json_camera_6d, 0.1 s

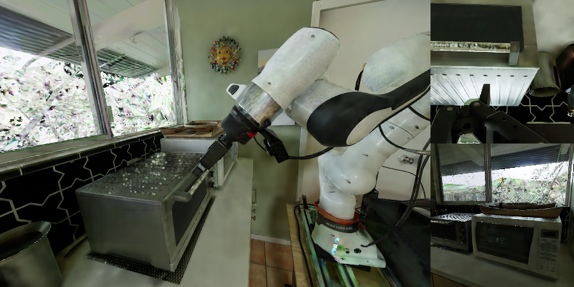R -34 59 372, -63 70 34, -25 24 -94, 89. Camera 477, -4 -97 -23
{"arm": {"position": [-0.034, 0.059, 0.372], "rotation": [0.736, 0.676, -0.025, -0.249, 0.236, -0.939], "gripper": 0.089}}

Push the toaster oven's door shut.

{"done": true}
